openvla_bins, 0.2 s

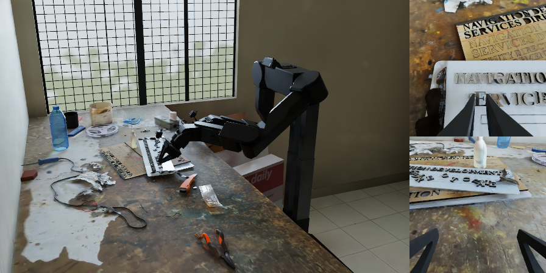R -106 -1 2143, -87 46 -17, -34 -33 88, 99. L -194 107 1827, -67 74 11, -23 -35 91, 14. Camera 777, 0 -94 -34

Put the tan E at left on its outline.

128 128 128 128 128 128 253 128 131 129 128 128 128 28
